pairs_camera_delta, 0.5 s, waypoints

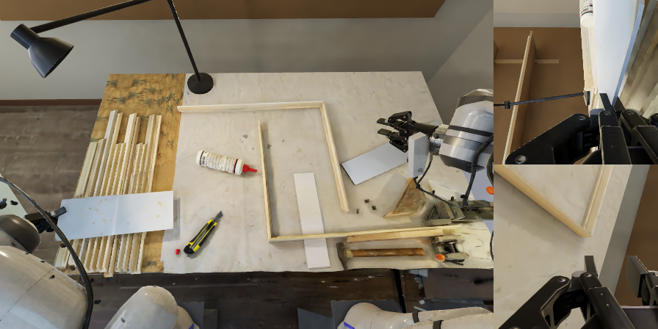R 447 -125 863, -51 -33 80, -32 -79 -53, 36. L -624 160 884, 82 -50 27, -2 45 89, 4. Camera 926, 0 -44 -90

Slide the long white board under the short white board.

R: position x=-206 y=-47 z=-21 rotation rx=+6.3 ry=-5.7 rz=-2.2 grip=+17 | L: position x=+65 y=-97 z=-64 rotation rx=-5.9 ry=-0.6 rz=-17.5 grip=-4
